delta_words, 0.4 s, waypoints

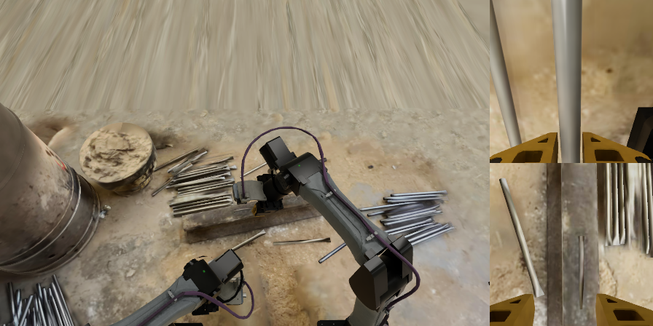R 34 744 296, -50 87 -3, -20 -8 98, 33. L -96 876 66, -7 100 -5, 5 -5 -100, 10. Camera 937, 1 87 50, 100 -1 0

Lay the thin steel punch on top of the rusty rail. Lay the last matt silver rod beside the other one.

R right 1 down 4 away 1 tipaway 0 open 1 L right 14 down 38 away 4 tipaway 2 cw 2 tipright 4 close 10
